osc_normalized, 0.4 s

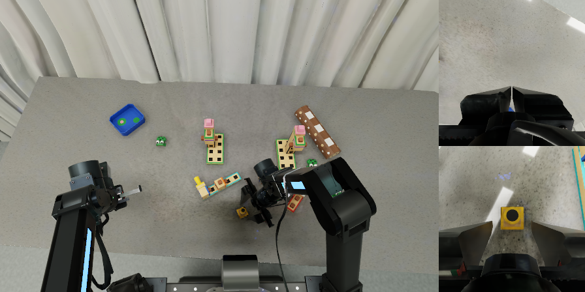R 245 -43 20, -19 46 -87, 93 38 0, 53. L 244 334 203, 29 11 -95, -31 95 2, 2. Camera 55 30 936, 43 1 -90, -1 -100 -2

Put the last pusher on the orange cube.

[-0.001, 0.004, -0.001, 0.000, 0.000, 0.000, 0.69, 0.000, 0.000, 0.000, 0.000, 0.000, 0.000, 0.94]
